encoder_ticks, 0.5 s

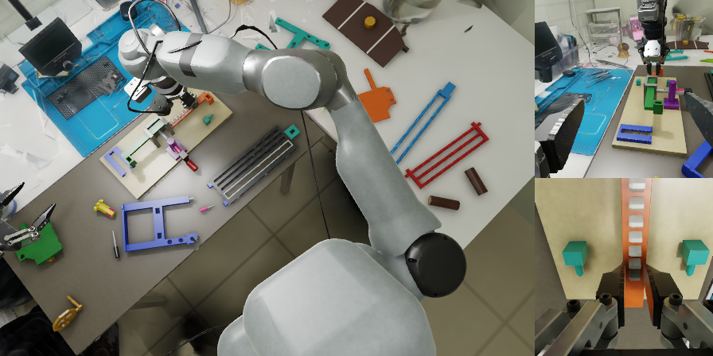R joints -135 -89 76 51 39 -27 -75, 612 -68 46, 4 -22 -98, 98 20 -1, 18. L joints 128 16 -70 -73 -97 -22 71, 526 328 213, 41 -90 -17, -91 -42 0, 79. Camera 98 34 1074, 22 -14 -96, -55 -84 0
508,1035,2910,2624,2497,1742,1200,18,3502,2229,1255,1217,941,1798,2856,79

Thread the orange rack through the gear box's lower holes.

506,1019,2916,2617,2501,1733,1198,0,3502,2229,1255,1217,941,1798,2856,80
